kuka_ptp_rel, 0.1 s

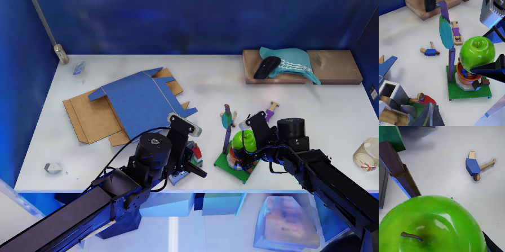R joints 8 92 59 -8 -21 -17, 433 -185 119, 63 43 -64, 56 -83 -1, 78. L joints -44 92 72 -7 -4 0, 375 -23 223, 68 -56 -47, -63 -77 1, 0. Camera -6 3 854, 57 -3 -82, -6 -100 0

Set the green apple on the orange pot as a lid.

R: PTP_REL {A1 0.32, A2 0.85, A3 -0.55, A4 1.51, A5 0.24, A6 0.21}
R: GRIP(38.2)
